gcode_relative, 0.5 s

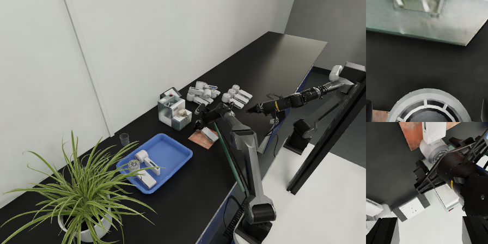R 253 -137 209, 79 25 -56, 4 89 46, 34. L 506 -47 47, 66 4 -75, 13 -99 7, 75. Camera 0 741 842, 48 -60 -64, -78 -62 0

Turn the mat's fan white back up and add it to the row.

T1 G91 G1 X3.8 Y3.2 Z-1.7 A2.9 B1.2 C-2.6 S69.7
T2 G91 G1 X-29.6 Y1.2 Z36.6 A-1.5 B-0.7 C0.8 S74.9
